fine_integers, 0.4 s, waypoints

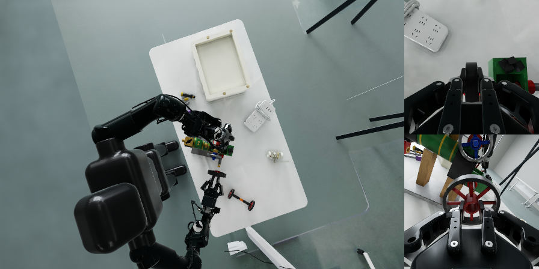R 349 -113 116, 58 80 -17, 75 -43 50, 28. L 488 66 161, 40 -24 -89, -54 -84 -1, 21. Camera 334 84 1414, 1 4 -100, 95 -32 0
34934,-11274,11592,-16429,-14989,-18328,2820,48819,6556,16064,28189,-8218,6995,2073

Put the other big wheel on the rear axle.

35464,-10552,11472,-16399,-14891,-18496,0,48625,6363,16043,28128,-8251,6920,0
